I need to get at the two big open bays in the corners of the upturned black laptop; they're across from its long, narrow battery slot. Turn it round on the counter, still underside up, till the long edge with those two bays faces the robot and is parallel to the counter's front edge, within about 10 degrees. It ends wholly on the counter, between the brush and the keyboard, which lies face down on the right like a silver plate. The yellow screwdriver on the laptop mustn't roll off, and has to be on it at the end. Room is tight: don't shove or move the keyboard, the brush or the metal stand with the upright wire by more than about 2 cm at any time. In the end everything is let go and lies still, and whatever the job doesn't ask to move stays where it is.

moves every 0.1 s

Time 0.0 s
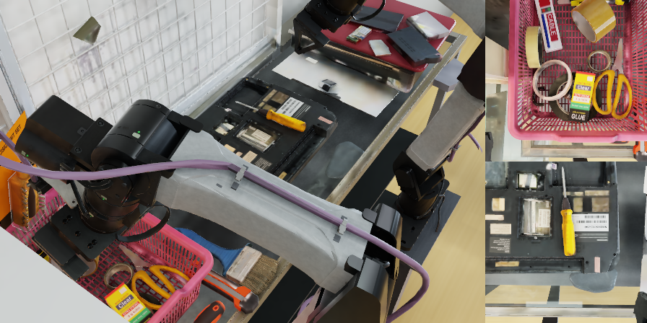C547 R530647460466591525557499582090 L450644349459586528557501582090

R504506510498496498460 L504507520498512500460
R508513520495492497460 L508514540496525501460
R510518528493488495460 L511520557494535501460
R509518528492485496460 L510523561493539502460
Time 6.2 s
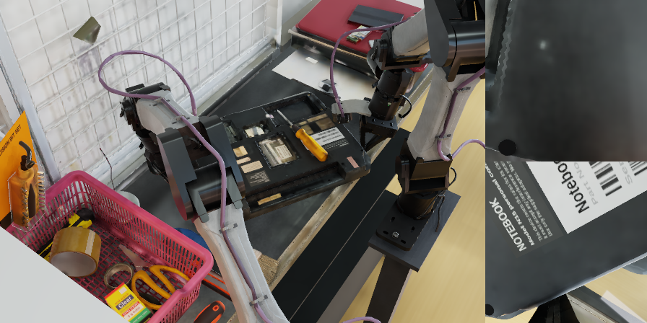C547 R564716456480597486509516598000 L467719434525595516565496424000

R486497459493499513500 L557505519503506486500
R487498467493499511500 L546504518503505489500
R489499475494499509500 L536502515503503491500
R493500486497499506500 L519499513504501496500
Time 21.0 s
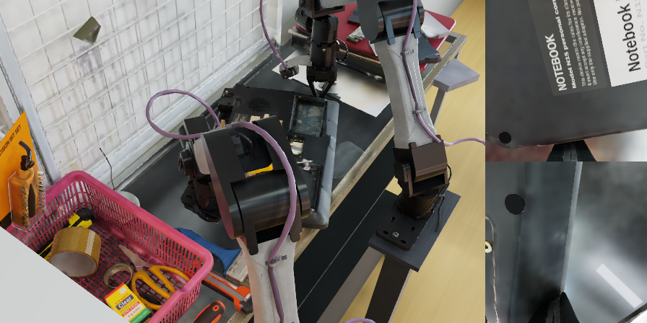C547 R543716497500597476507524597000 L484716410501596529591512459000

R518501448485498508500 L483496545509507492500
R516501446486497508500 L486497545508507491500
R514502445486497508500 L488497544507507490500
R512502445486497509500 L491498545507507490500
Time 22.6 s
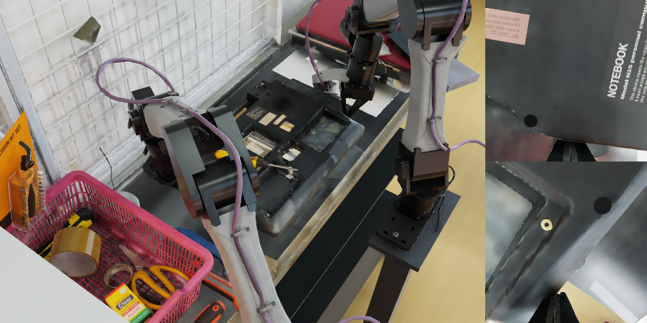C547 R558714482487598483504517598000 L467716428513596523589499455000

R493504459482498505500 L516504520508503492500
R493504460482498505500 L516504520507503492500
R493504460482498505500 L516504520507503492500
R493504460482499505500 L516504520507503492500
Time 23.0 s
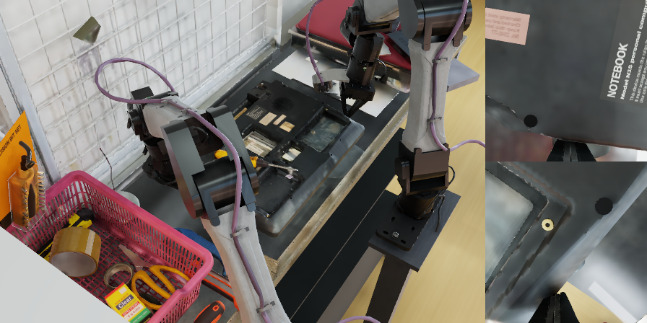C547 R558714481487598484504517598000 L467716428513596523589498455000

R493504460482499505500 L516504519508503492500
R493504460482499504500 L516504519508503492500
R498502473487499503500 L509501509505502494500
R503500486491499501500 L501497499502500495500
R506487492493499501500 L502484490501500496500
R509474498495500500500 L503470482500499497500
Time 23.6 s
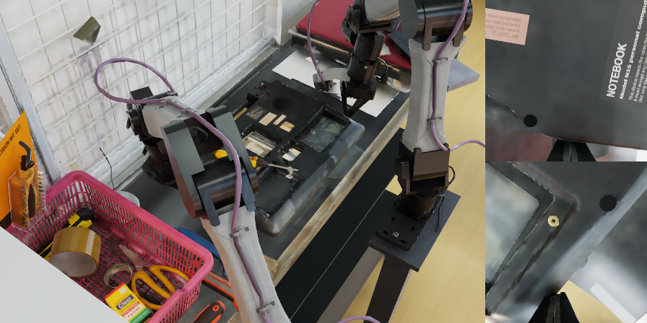C547 R558714481486597482503518598000 L467716428514596523589498455000

R507456500498500500500 L510450473501499498500
R507442501501500501500 L513432467503499499500
R505433498505499502540 L513424461507499501540
R505431495507499502540 L511426457509499502540
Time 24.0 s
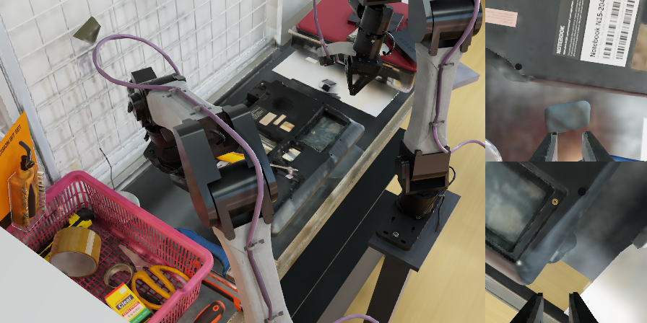C547 R559695484484598488503512599027 L471695421512595529589503455026

R504437491507499503540 L509436454509499502540
R503442491506499503540 L506443456509499502540
R503457493504500502540 L505459465506500501540
R503469495502500502524 L505471474504500500524
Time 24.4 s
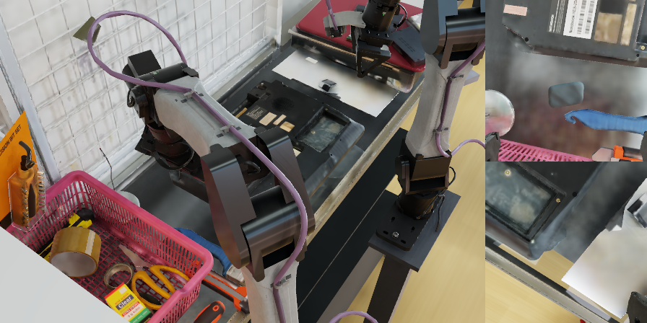C547 R559677483481598498502502600084 L473676409507591540589513456084

R503485495500500501508 L504487483501501498508
R503493497 L503498487499500497500
R502497499 L501502490498500497500
R502497500 L500501491498499497500
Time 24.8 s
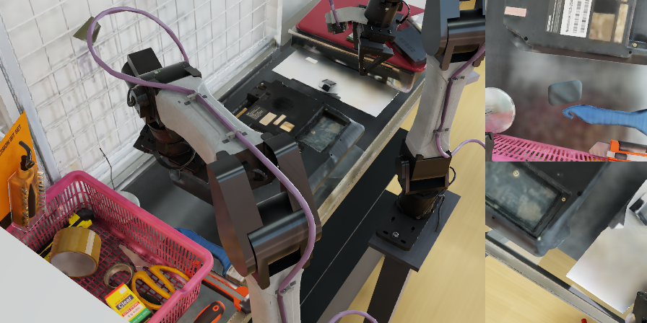C547 R560675482481598498502503600089 L474674408507591541589513455089

R502497501 L500500492
R502497501 L500500493
R501497502 L500500494
R501497502 L501499496
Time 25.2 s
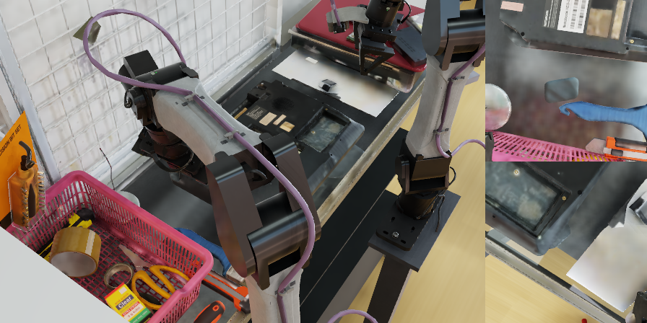C547 R560675482481598498502503600089 L473675406509591540589511456089

R500498501 L501499497
L501499499
hold
hold
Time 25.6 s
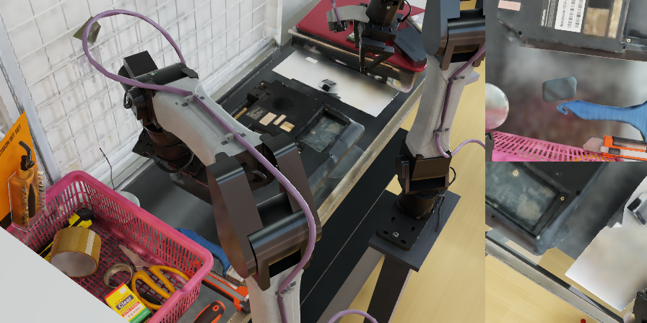C547 R560675482481598498502503600089 L474674406509591540589510456089

hold
hold
hold
hold
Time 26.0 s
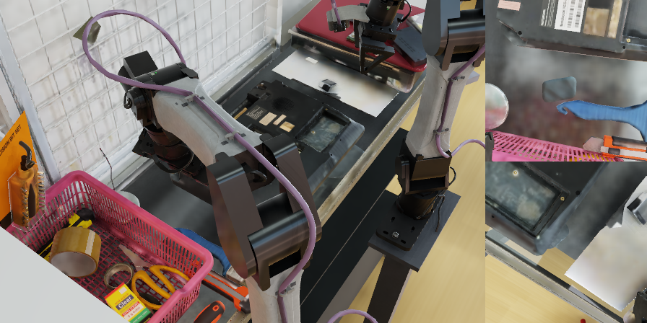C547 R560674482481598498502502600089 L474675406509591540589510456089

hold
hold
hold
hold
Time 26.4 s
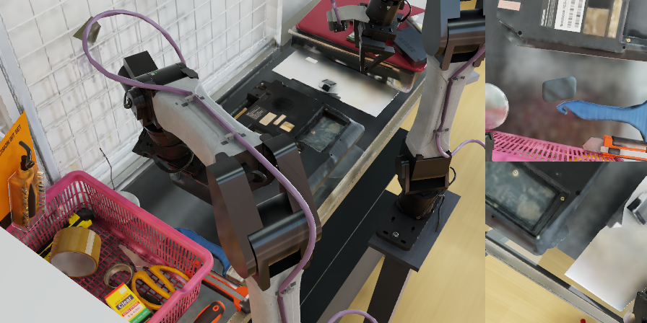C547 R560674482481598498502502600089 L474675406509591540589510456089

hold
hold
hold
hold
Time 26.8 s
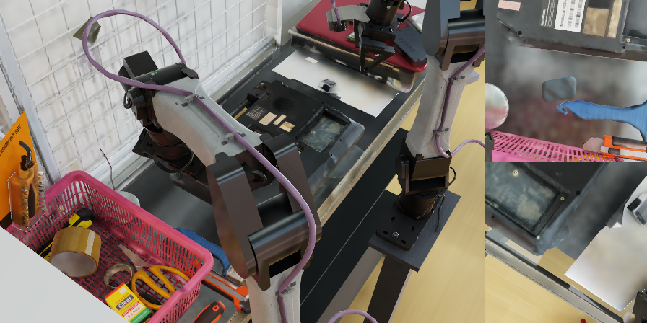C547 R560674482481598498502502600089 L474675406509591540589510456089

done
